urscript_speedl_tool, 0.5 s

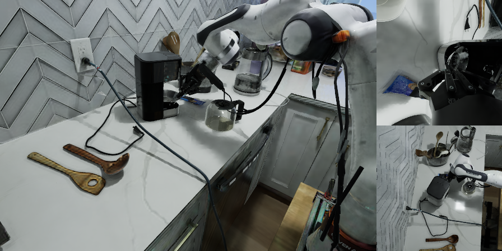R -17 396 888, -61 77 -18, -74 -64 -22, 6. Camera 468, 3 53 85, 100 -6 0

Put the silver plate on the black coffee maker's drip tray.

speedl(in_tool([0.000, 0.000, 0.000, 0.00, 0.01, -0.01]), a=5)
rq_move(169)
